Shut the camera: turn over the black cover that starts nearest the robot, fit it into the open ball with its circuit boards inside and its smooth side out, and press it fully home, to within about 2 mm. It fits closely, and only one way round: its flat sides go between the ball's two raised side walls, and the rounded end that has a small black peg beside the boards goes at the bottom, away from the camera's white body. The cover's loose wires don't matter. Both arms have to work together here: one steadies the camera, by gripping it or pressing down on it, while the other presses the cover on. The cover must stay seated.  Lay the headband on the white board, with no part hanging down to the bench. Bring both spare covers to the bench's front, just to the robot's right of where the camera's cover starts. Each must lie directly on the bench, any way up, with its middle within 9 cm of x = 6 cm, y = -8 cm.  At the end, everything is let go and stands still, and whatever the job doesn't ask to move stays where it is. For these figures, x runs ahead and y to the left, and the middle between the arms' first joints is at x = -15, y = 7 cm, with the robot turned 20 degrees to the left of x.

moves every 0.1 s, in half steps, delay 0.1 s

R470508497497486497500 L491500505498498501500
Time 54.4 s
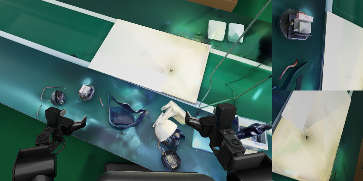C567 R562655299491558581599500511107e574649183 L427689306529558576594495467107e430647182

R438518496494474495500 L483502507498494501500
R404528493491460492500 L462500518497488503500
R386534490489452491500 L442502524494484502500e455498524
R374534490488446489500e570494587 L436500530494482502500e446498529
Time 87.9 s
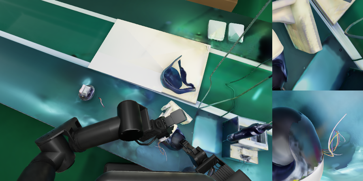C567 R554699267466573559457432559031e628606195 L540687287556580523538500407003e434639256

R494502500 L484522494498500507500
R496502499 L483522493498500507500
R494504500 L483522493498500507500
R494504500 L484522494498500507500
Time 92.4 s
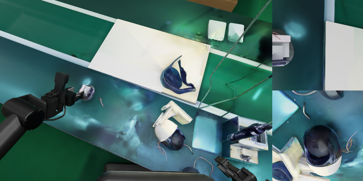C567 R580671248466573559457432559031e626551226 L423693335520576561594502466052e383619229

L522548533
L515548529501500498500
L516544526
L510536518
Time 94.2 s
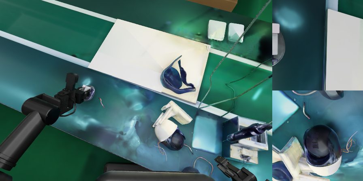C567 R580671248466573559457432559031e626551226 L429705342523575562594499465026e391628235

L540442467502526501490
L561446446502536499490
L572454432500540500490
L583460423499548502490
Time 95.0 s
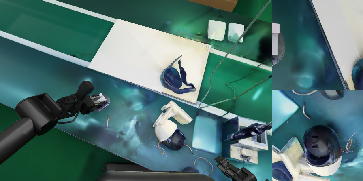C567 R580671248466573559457432559031e626551226 L457687317553575539560500420026e382617232

L597470414502554499490
L599474414500554500490
L602476415502554499490
L606482416501554498490
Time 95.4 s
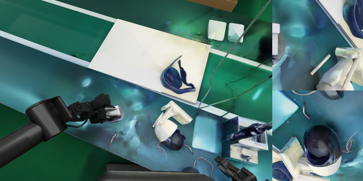C567 R580671248466573559457432559031e626551226 L476682299564575516525500403026e383617235

L606486416499554498490
L608486415501556498490
L606484416501556498490e559542545
L606486414501554498490e568544546
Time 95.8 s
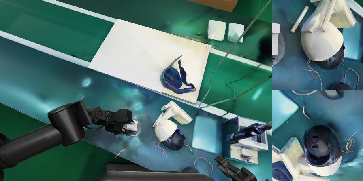C567 R580671248466573559457432559031e626551226 L497680282565575490485500401026e391623243

L609490413499552498490
L605500412499546498490
L602506417501540498490
L598520416500532500490
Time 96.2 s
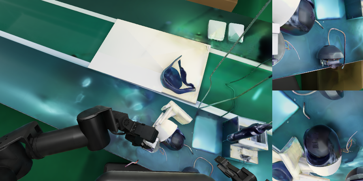C567 R580671248466573559457432559031e626551226 L517680264558575469453500412026e407631252

L595528419500526500490
L581548430500518500490
L571564439500512500490e573538484
L551572453498508501490e555536475
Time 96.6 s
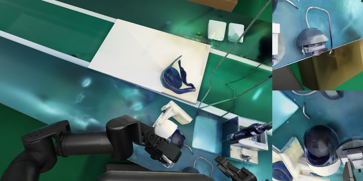C567 R580671248466573559457432559031e626551226 L535688250553576461440501420026e423637256

L540570459496506499490
L523568479
L513564488
L503546495
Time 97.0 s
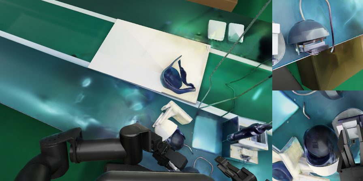C567 R580671248466573559457432559031e626551226 L542701244552575458437500422026e431642252

L499530496
L501512498500500500519
L502504499500500500519
L502502499500500500517
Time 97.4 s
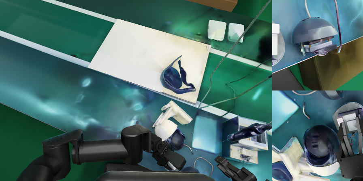C567 R580671248466573559457432559031e626551226 L542706244552575458437500422033e432643251

L500502500500500500505
hold
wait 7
L497484503
L492466507
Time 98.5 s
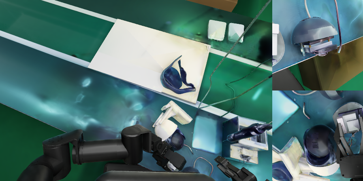C567 R580671248466573559457432559031e626551226 L542706244551575458437500422044e432643251

L487444512
L484432517
L485426519
L483428520
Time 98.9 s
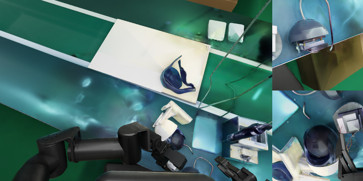C567 R580671248466573559457432559031e626551226 L540696245551575458437499423044e429641253

L485440519
L488450514
L492472509
L497490505
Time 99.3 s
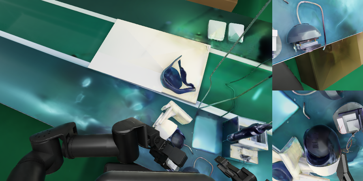C567 R580671248466573559457432559031e626551226 L537685247552575458437500422044e426638255

L497498503
L497498503
L497498503
L499498502
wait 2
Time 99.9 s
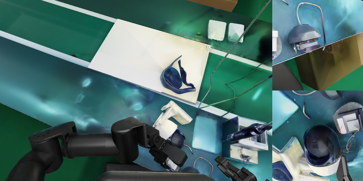C567 R580671248466573559457432559031e626551226 L537684248552575458437500422044e426638256

hold
hold
hold
hold
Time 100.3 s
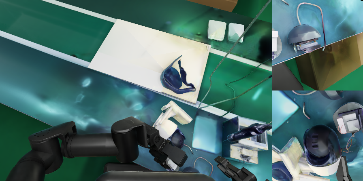C567 R580671248466573559457432559031e626551226 L537684248552575458437500422044e426638256

hold
hold
hold
hold
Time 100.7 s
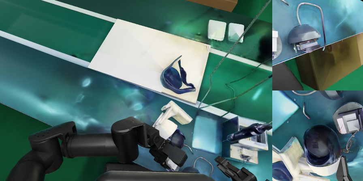C567 R580671248466573559457432559031e626551226 L537684248552575458437500422044e426638256

hold
hold
hold
hold
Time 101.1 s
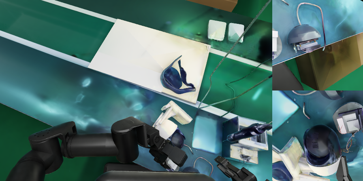C567 R580671248466573559457432559031e626551226 L537684248552575458437500422044e426638256

done
